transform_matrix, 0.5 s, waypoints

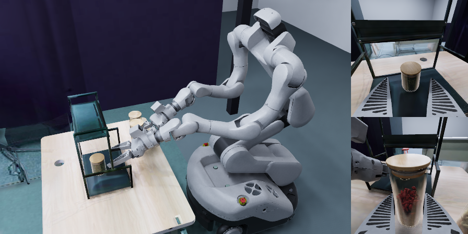R 621 -57 94, 87 24 -44, 26 -97 -1, 75. L 768 45 99, 88 -21 -43, -24 -97 -1, 98. Base. Camera 844 1191 1084, -27 -78 -56, -95 32 0
right matrix: 0.423 0.259 0.868 0.621 0.107 -0.966 0.236 -0.057 0.900 -0.006 -0.436 0.094; gripper: 0.075
left matrix: 0.415 -0.238 0.878 0.768 -0.107 -0.971 -0.212 0.045 0.903 -0.006 -0.429 0.099; gripper: 0.098
base: 0.000 0.000 0.000

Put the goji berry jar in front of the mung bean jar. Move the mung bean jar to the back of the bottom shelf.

right matrix: 0.426 0.246 0.870 0.636 0.107 -0.969 0.221 -0.044 0.898 -0.001 -0.440 0.090; gripper: 0.070
left matrix: 0.439 -0.237 0.867 0.665 -0.109 -0.972 -0.210 0.099 0.892 -0.002 -0.452 0.118; gripper: 0.099
base: -0.001 0.000 0.000
